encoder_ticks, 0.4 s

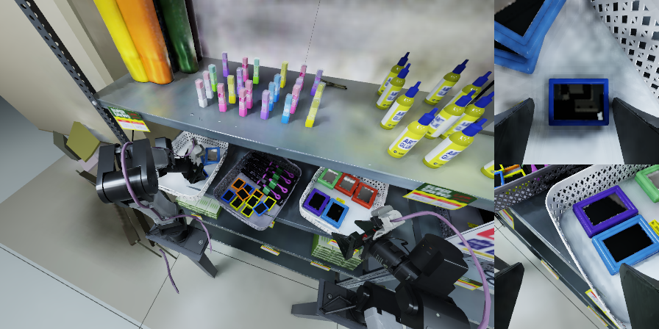R joints -2 13 23 -38 -42 -19, 163 -209 150, 67 65 -34, 70 -72 0, 87. L joints 35 82 31 -15 46 59, 266 375 19, 65 -42 -63, -55 -83 -1, 69. Camera -120 1 700, 58 22 -79, 35 -94 0
2024,2191,2314,1612,1565,1829,87,2452,2981,2397,1883,2576,2720,69

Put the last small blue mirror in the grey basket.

2011,2185,2296,1611,1542,1814,87,2446,2995,2398,1882,2563,2711,11
